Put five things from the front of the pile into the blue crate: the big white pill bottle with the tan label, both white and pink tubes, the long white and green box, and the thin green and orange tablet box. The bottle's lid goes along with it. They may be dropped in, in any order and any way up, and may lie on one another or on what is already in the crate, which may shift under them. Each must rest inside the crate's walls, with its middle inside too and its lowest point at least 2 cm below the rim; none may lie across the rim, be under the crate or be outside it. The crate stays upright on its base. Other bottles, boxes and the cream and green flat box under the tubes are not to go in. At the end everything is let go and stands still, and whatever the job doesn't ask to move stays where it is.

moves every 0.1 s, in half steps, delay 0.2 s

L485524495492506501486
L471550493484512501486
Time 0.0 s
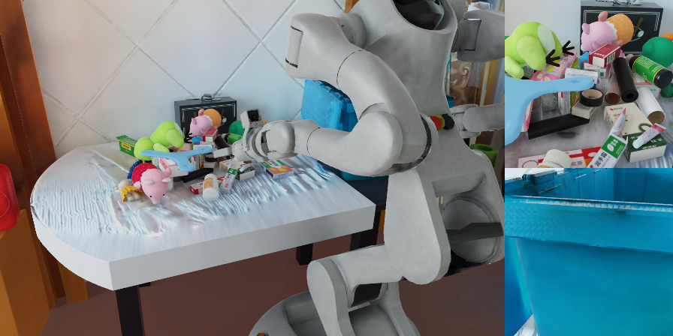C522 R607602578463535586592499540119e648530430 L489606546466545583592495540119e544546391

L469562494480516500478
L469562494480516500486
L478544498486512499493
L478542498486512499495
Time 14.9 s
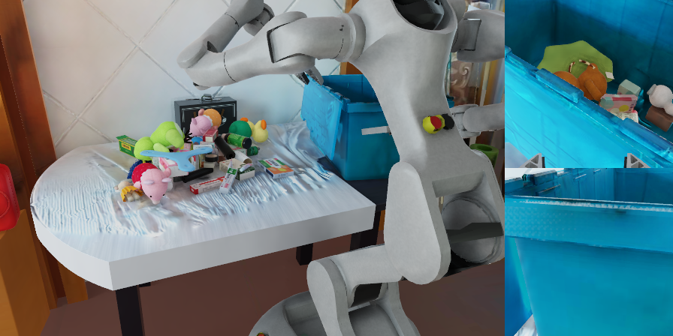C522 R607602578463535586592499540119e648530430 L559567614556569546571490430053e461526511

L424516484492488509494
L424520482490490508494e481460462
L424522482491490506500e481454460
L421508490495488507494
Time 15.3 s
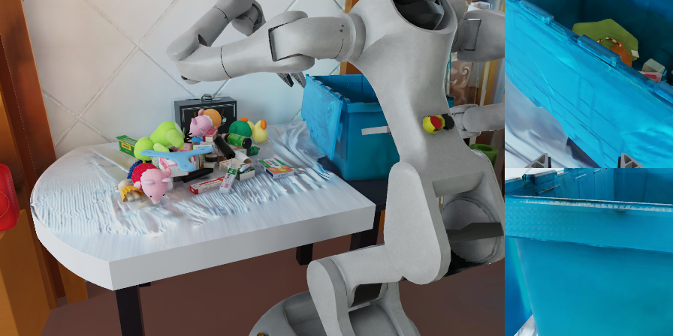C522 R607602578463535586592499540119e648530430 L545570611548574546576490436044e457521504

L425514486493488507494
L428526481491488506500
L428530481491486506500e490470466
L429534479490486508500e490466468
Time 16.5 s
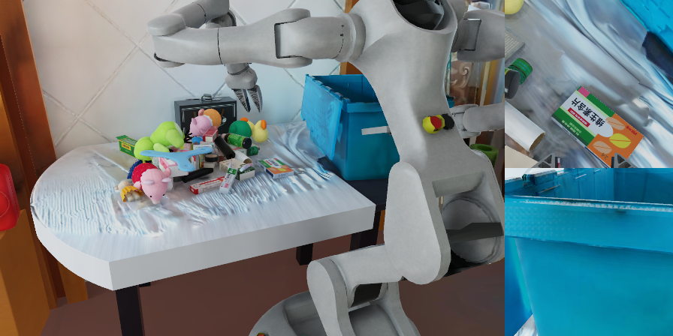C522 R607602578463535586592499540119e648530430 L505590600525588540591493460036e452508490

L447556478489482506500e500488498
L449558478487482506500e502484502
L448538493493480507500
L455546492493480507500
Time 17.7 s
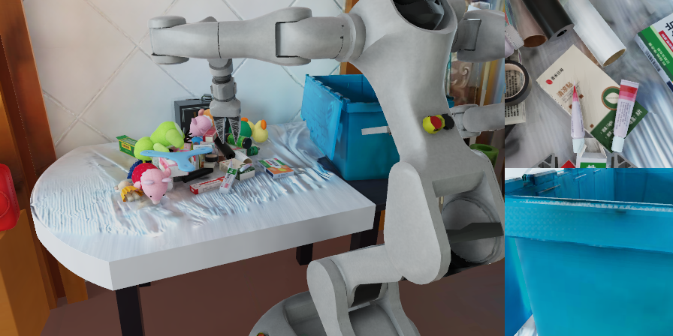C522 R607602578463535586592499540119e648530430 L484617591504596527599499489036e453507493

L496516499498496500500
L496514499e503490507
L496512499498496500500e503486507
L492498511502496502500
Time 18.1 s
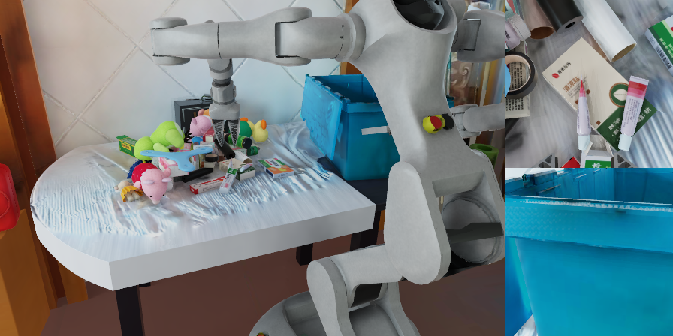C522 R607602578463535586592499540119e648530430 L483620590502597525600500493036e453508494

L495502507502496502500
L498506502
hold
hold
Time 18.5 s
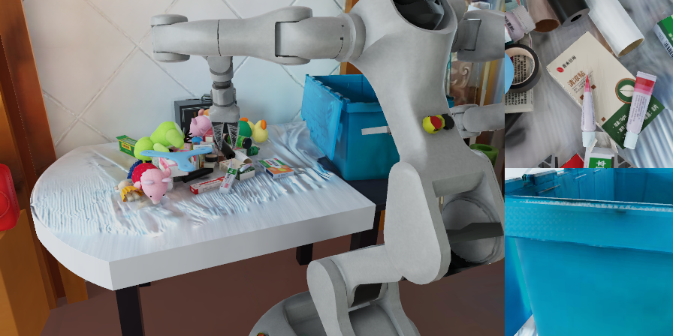C522 R607602578463535586592499540119e648530430 L482622591501597525600501495036e453507495

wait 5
L503524519498498500500
L506548536498496500500
L507552538
L507554530
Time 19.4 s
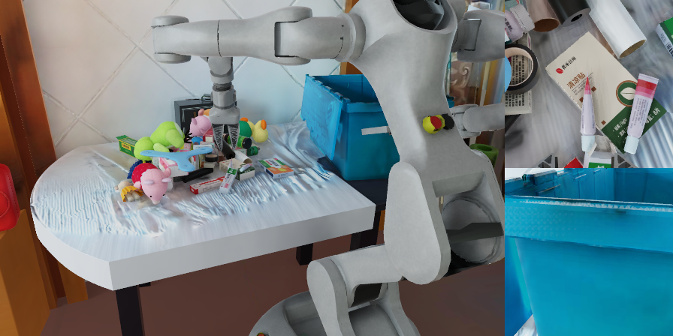C522 R607602578463535586592499540119e648530430 L482625593501597524600500496036e454508497

L504554525
L505550519
L503540515
L502532513
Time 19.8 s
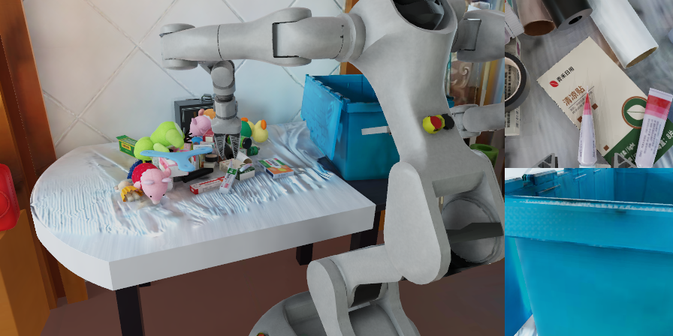C522 R607602578463535586592499540119e648530430 L483635599500597524600500497036e457513505

L500526510
L501520508
L499512506
L499510504
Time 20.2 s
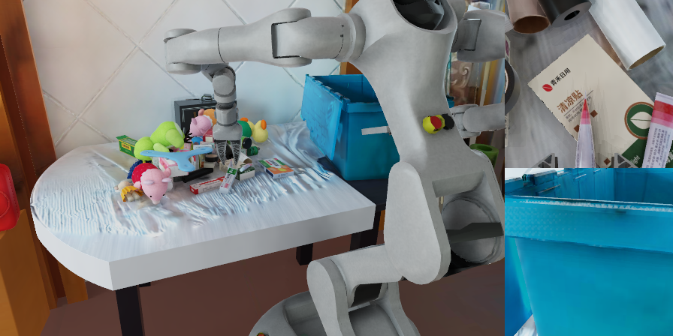C522 R607602578463535586592499540119e648530430 L483641601501597524600500497036e458516508

L499512506
L499512506
L499510506
L497510506
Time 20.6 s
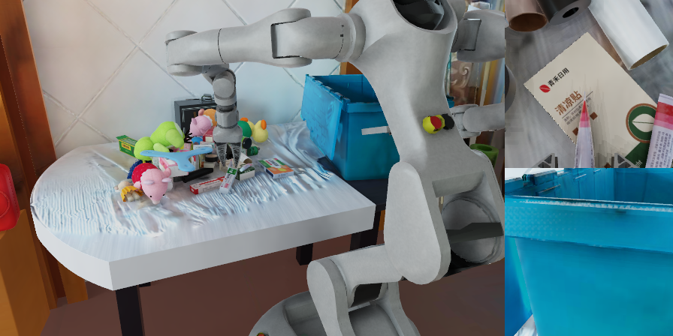C522 R607602578463535586592499540119e648530430 L484643601501597524600500497036e459517509

L497510506
L497508504
L500504502502498500495
L500500502502498500495
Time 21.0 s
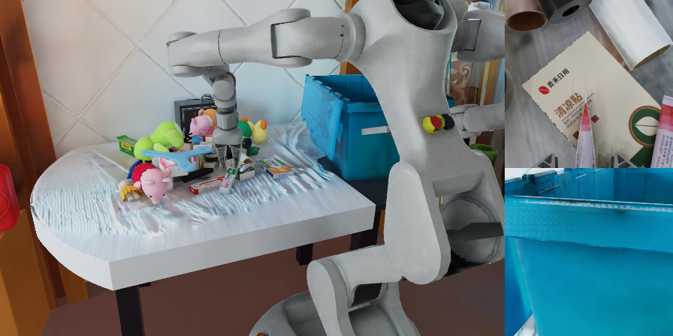C522 R607602578463535586592499540119e648530430 L483645602501597524600500497036e459518509

L498500500500500500490
L500498500500500500490
L498498500500500500490
L498498502500500502490
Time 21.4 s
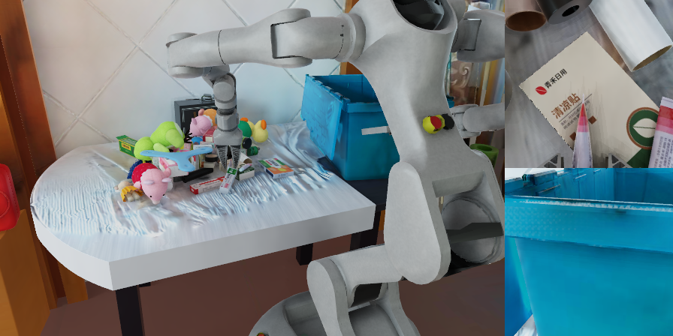C522 R607602578463535586592499540119e648530430 L484646602501597525600500497026e459518509

L498498502500500500490
L498498500500500500492
L498498500500500500494
L498498502500500500495
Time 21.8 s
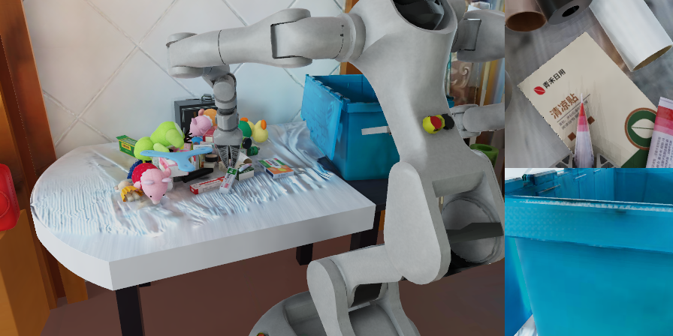C522 R607602578463535586592499540119e648530430 L484646602500597525600500497012e459518509

L498498502500500500495
L498498502500500500505
hold
hold
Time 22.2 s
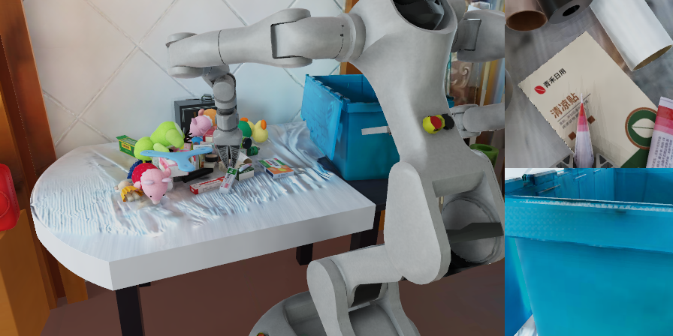C522 R607602578463535586592499540119e648530430 L484646602501597525600500498012e459518509

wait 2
L493494507
L488490512
L492464513
L500442510
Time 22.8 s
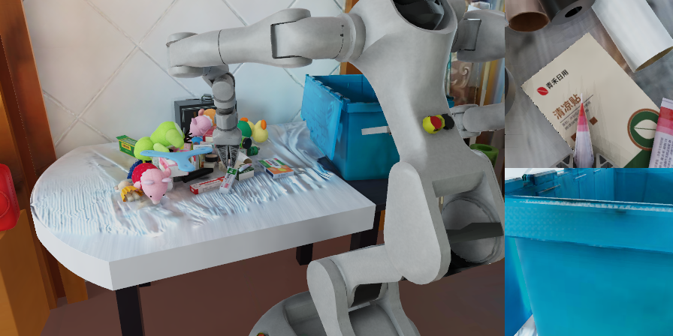C522 R607602578463535586592499540119e648530430 L483645603501597524600500498012e459517509

L514416511502502498500
L521402510503504496500
L530390514503506492500
L538388515506508491500
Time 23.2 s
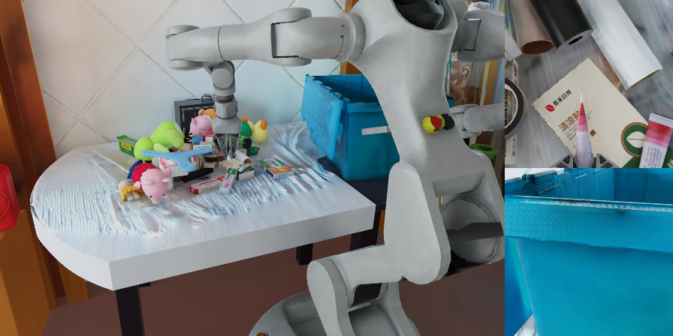C522 R607602578463535586592499540119e648530430 L484633605502597525600499496012e459512509

L550390515508510491500
L559394513506510489500
L563398513508510487500
L569402515508512487500
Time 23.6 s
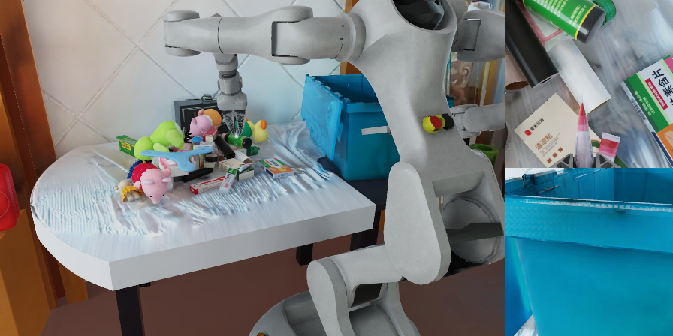C522 R607602578463535586592499540119e648530430 L492612607509596528599493491012e459504507

L579410512509514485500
L585412513509514485500
L589418512509514483500e510464500
L593420513509514483500e512464502
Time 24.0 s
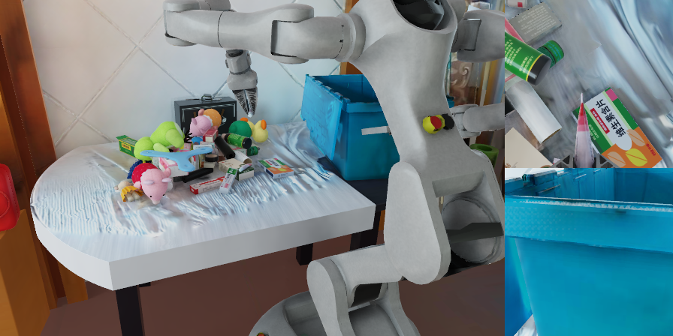C522 R607602578463535586592499540119e648530430 L506593611520592533597485482012e460497506

L598420520511514484500
L604426519511514484500
L593444513508512487500
L579456510508510489500
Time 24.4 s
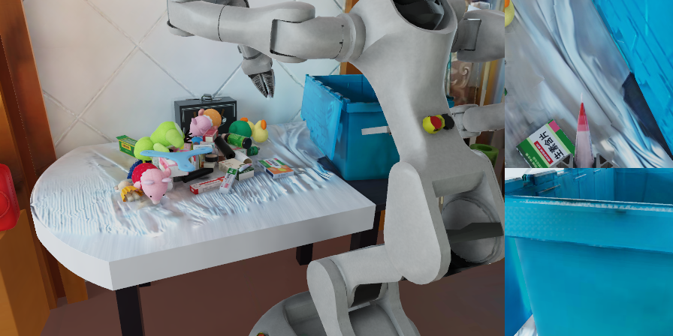C522 R607602578463535586592499540119e648530430 L524577613533587536593476472012e461492507

L572462509508510489500
L574466509506508489500
L574472509506508491500e514490515
L572474509506508491500e514490515
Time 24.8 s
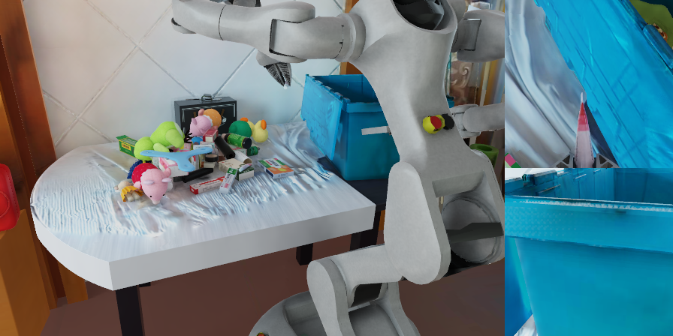C522 R607602578463535586592499540119e648530430 L539568616542583538589472464012e463491509

L574472509506508491500
L575474510506508491500
L576476508506508489500
L578482508506508491500
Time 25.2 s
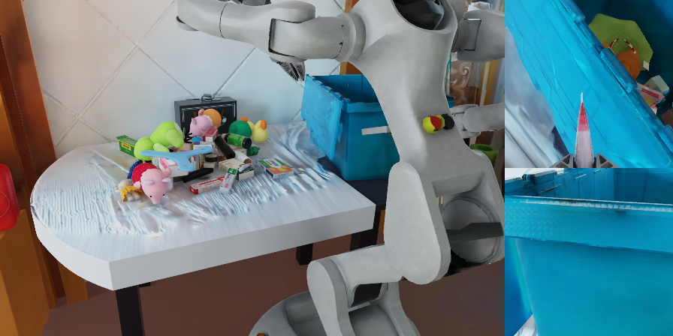C522 R607602578463535586592499540119e648530430 L552563618548579539586469459012e466490512

L577488510506506491500
L575488510505506493500
L574492509503506492500
L577492510505506493500
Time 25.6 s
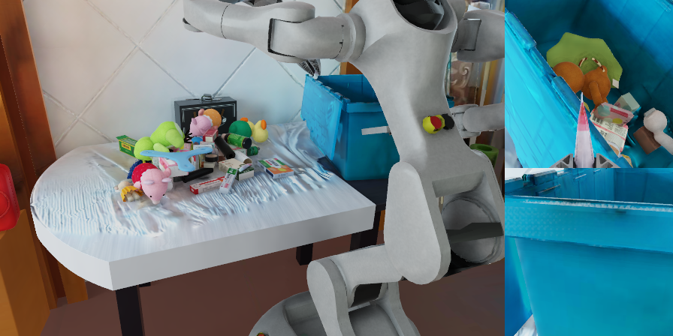C522 R607602578463535586592499540119e648530430 L567559620554574540581466453012e469490516

L573494511505504493500e519524530
L573500511505504495500e523526533
L575508512503504494500
L571506513
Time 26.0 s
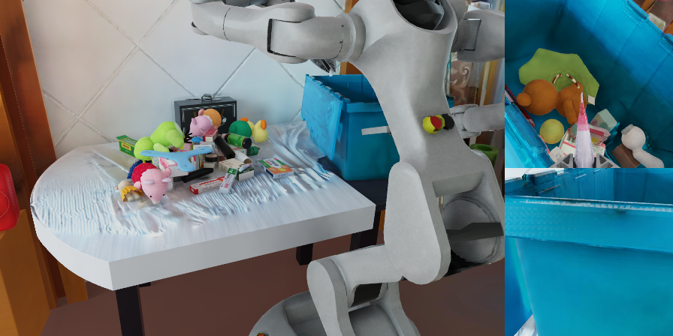C522 R607602578463535586592499540119e648530430 L581557622559570540578464449012e473493522

L571506513505502497500
L573510511e531526532
L567514510503500496500
L546512506
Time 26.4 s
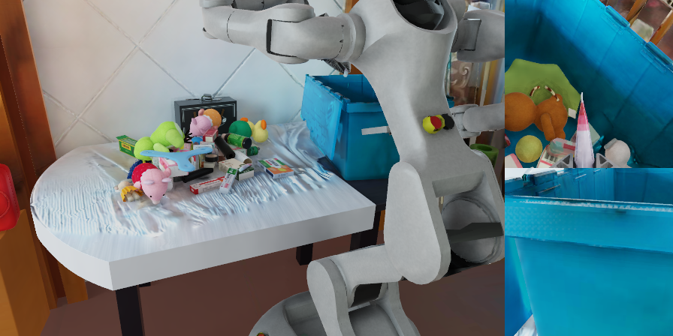C522 R607602578463535586592499540119e648530430 L595557624561567541576464446012e478496528

L533510506
L531510510502500500500
L531510508
L528508505
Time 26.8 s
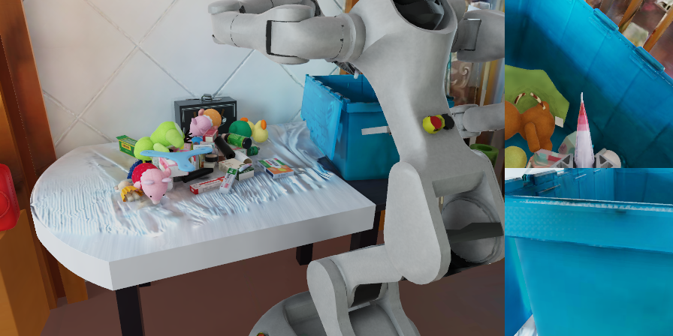C522 R607602578463535586592499540119e648530430 L604559625562566541575463445012e483499532

L521508506
L517508505
L511506506502498498500
L509504506
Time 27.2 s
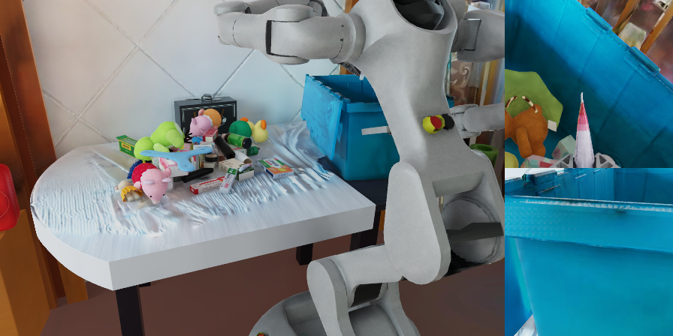C522 R607602578463535586592499540119e648530430 L609560626563566541575463445012e486500534

L509506504
L509506504
L509506504
L505504505
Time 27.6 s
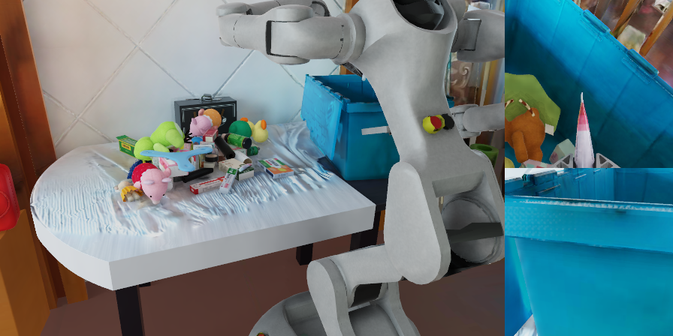C522 R607602578463535586592499540119e648530430 L611561626563565542575463445012e487501535

L501502504
L499502504
hold
L499502504
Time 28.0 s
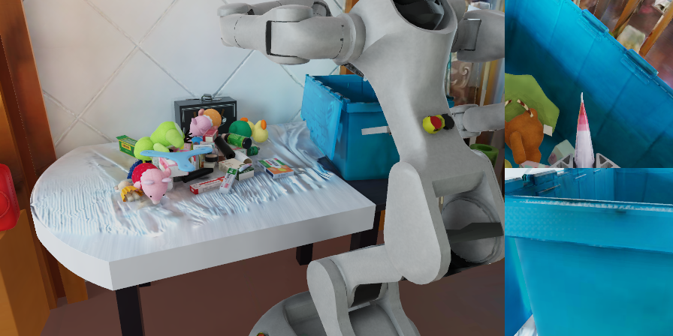C522 R607602578463535586592499540119e648530430 L612561627563565542575463445012e488501535

L499502504
hold
hold
L500502502500500500528
L500502502500500500528
L500500500500500500518
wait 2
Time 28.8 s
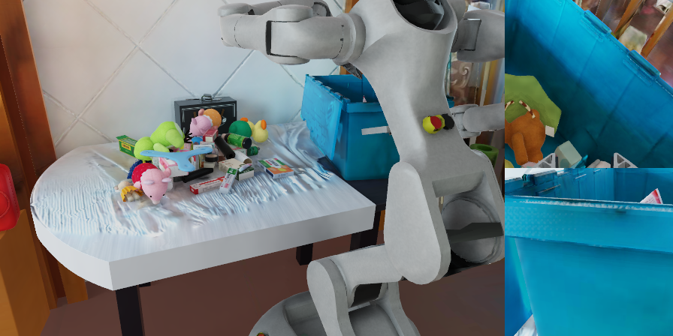C522 R607602578463535586592499540119e648530430 L612561627563565543575464445037e488501536

hold
hold
L474496489498498502500
L445492480
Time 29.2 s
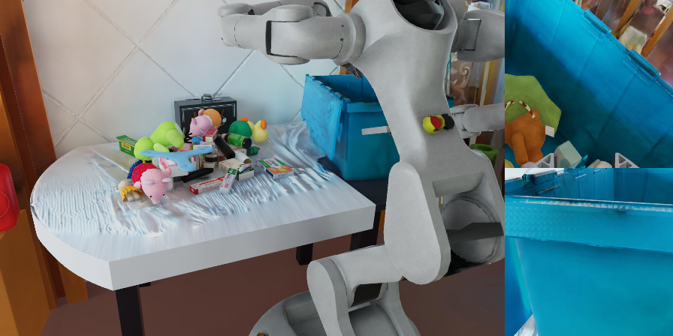C522 R607602578463535586592499540119e648530430 L612561627563565543575464445038e487501535

L441488479497498504500
L437492478497496504505
L434492474497496506505
L428494473497496506500
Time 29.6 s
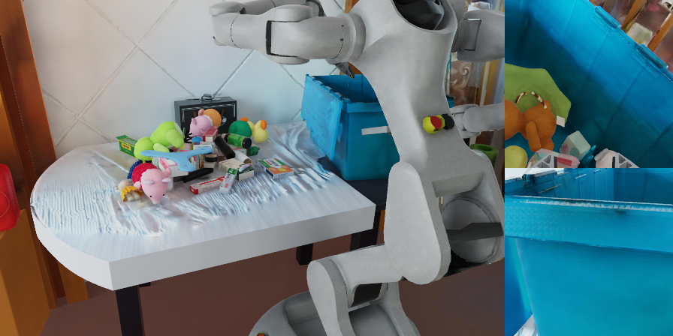C522 R607602578463535586592499540119e648530430 L603560624561567543577464447039e482500531

L427494475497496506500e455508465
L426498472497496506500e458512464
L430510469495498505500
L430508469495496503500
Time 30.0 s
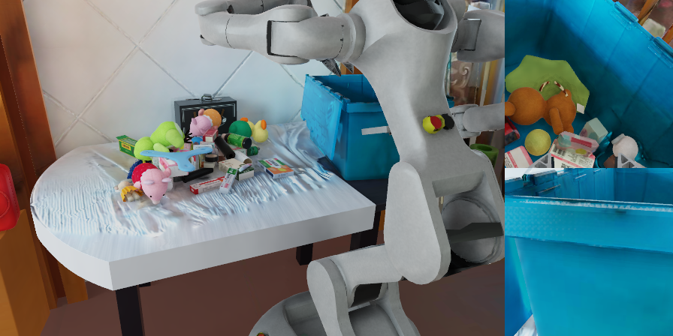C522 R607602578463535586592499540119e648530430 L589559620557569544580467449041e474499525

L428506469495496503500
L428508471495496505500
L430510471495496505506
L430508469497496506506
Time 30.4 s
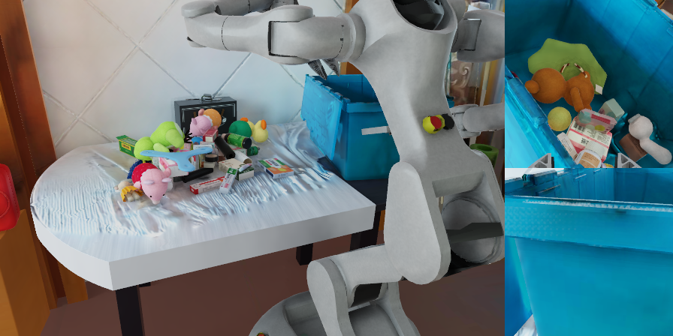C522 R607602578463535586592499540119e648530430 L576561615554572543582468452041e466500517

L430510469497496506500
L430512469495496505500e475510461
L433514467495496505500e477512461
L435524466493498505500
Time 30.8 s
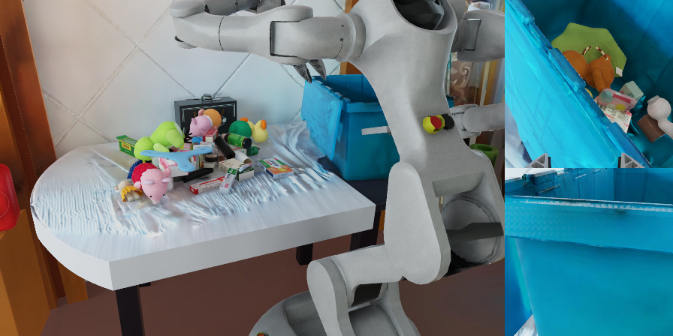C522 R607602578463535586592499540119e648530430 L562563610550575543584470455046e461500509

L435524466495498505500
L433524467495496507500
L432526469495496507500
L434528470495496507506
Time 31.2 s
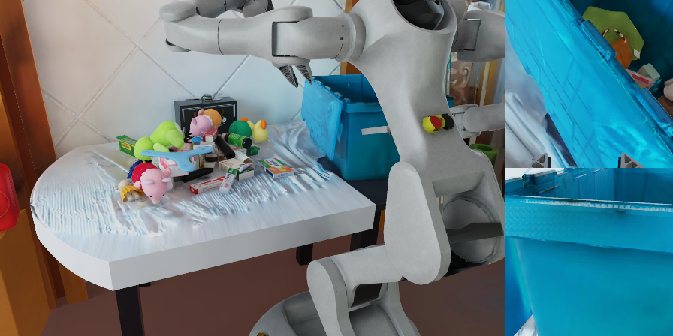C522 R607602578463535586592499540119e648530430 L549566604546578542586472458046e457501501

L435528468497496508506
L437530468495496507500
L437532468495496505500
L437534468495496507500
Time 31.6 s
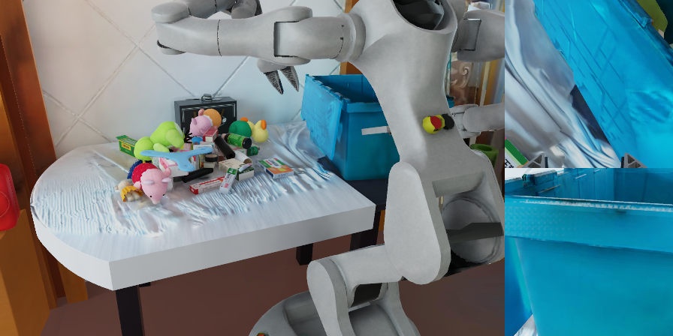C522 R607602578463535586592499540119e648530430 L537572598541582541589475462050e454502493

L439536466495496507500
L441538469495496507500
L439540466495496507500e495494462
L441540467495498507500e496494465
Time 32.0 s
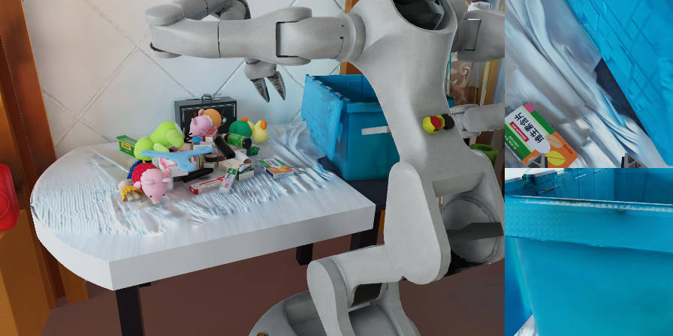C522 R607602578463535586592499540119e648530430 L524578593536585540591478465050e452503486

L442530473497496508500
L442538471494496509500
L447544468493496507500
L449548466493496507500
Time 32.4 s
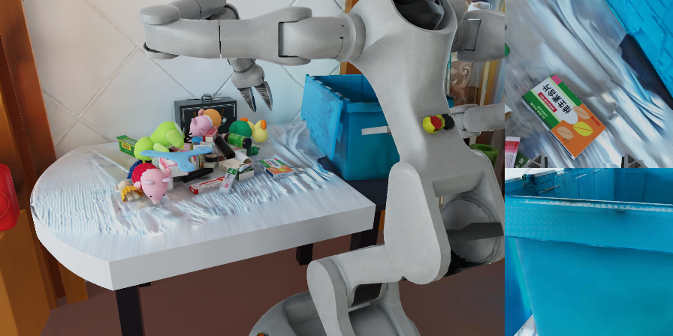C522 R607602578463535586592499540119e648530430 L513586587530588538593482468050e451503480

L447550466492496509500
L451550467492496509500
L453552467492496509500
L453556467492496509500
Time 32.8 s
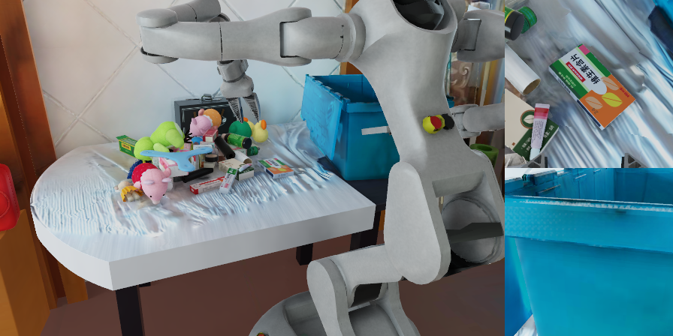C522 R607602578463535586592499540119e648530430 L502595582524591535595486472050e451504476

L455554467492496509500
L459558468492496509500
L461560468492496511500
L466554473492496509500
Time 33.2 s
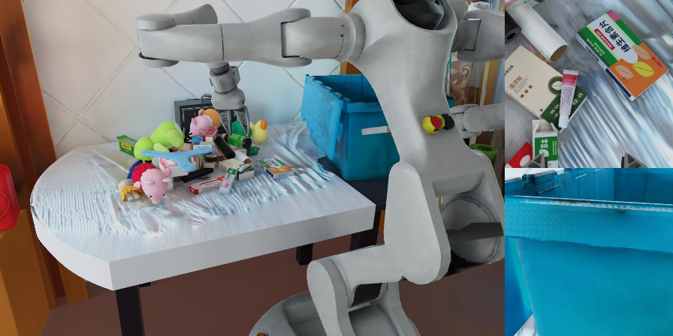C522 R607602578463535586592499540119e648530430 L492606577517593532596491475050e450506473

L478534486495498505500
L482530489495498505500
L484530489495496505500
L484530489497496506500e499496506
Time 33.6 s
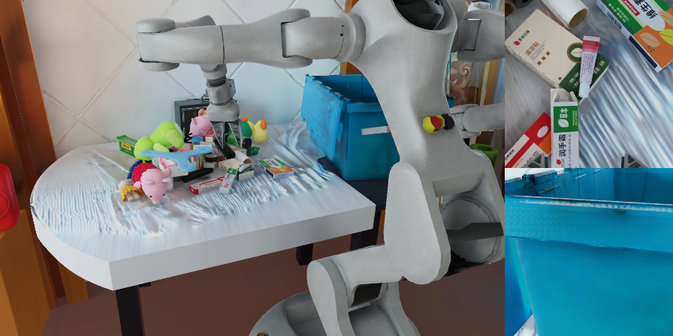C522 R607602578463535586592499540119e648530430 L487615573511595528597495477050e450508473

L491524492497498504500e499494506
L487504506
L489506504499500504500
L494510497
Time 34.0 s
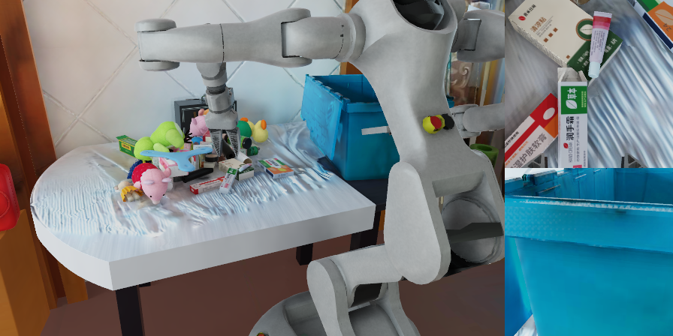C522 R607602578463535586592499540119e648530430 L484621570508596525598498479050e450508474

L495512495498498502500
L495512493
L497510495498498502500
L499510496
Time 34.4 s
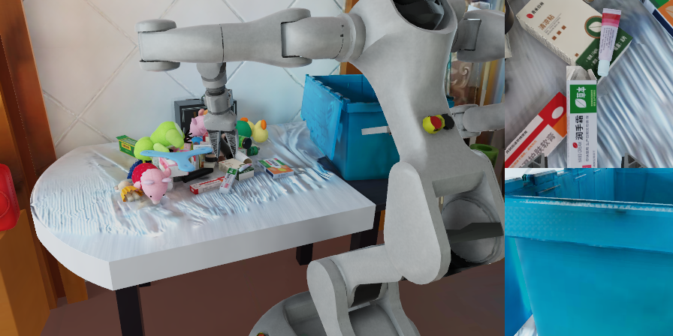C522 R607602578463535586592499540119e648530430 L482623570506597525598500480050e450509475

L501508496
L501504496
Le500490502
Le500490502
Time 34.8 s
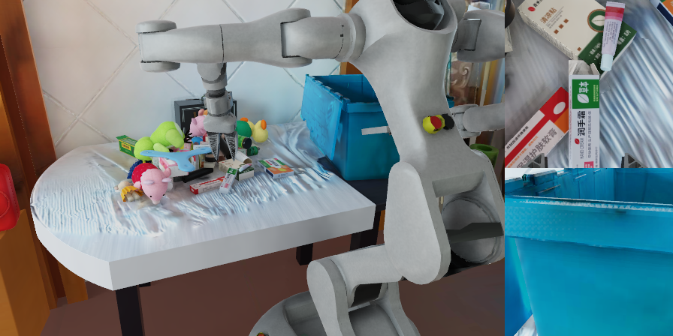C522 R607602578463535586592499540119e648530430 L482624569505597524598500480050e450509475

L496488511
L499494508
L499496504
L500496502
